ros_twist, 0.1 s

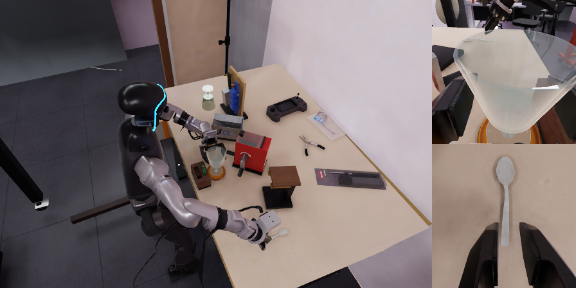R 319 -385 42, 58 -5 -81, 10 -99 14, 21. L 258 -42 97, -3 -100 -9, -100 3 1, 68. Camera 29 -636 965, 23 60 -77, 93 -36 0

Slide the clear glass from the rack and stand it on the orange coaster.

right_twist: {linear: {x: 0.000, y: 0.000, z: 0.000}, angular: {x: 0.00, y: 0.00, z: 0.00}}
right_gripper: {position: 0.020}
left_twist: {linear: {x: -0.001, y: 0.000, z: -0.015}, angular: {x: 0.00, y: 0.00, z: 0.00}}
left_gripper: {position: 0.028}
